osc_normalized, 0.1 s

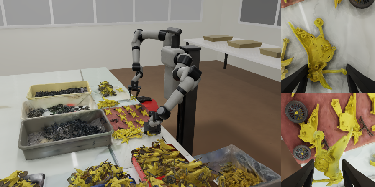R 258 -155 80, 12 8 -99, 96 -27 9, 42. L 293 328 9, -17 -51 -84, -95 32 0, 55. Camera 854 1709 825, -31 -89 -34, -94 33 0

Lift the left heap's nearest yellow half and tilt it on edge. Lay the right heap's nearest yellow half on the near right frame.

[-0.013, 0.020, 0.009, -0.010, -0.011, 0.065, 0.39, 0.000, 0.000, 0.000, 0.000, 0.000, 0.000, 0.09]
